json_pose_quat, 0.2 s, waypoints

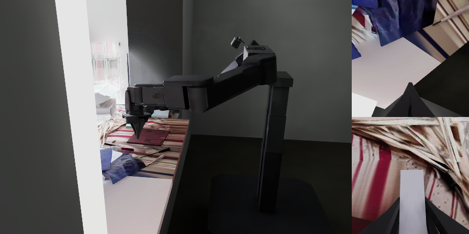R 642 -147 13, 63 10 -77, 15 -99 0, 33. L 479 379 182, -4 17 -98, -82 -57 -6, 0. Camera 158 1499 686, 14 -93 -34, -99 -15 0
{"right": {"position": [0.642, -0.147, 0.013], "rotation": [0.026, -0.939, -0.069, -0.337], "gripper": 0.033}, "left": {"position": [0.479, 0.379, 0.182], "rotation": [0.066, -0.885, 0.458, 0.058], "gripper": 0.000}}

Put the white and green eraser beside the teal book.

{"right": {"position": [0.643, -0.148, 0.017], "rotation": [0.026, -0.937, -0.070, -0.341], "gripper": 0.023}}
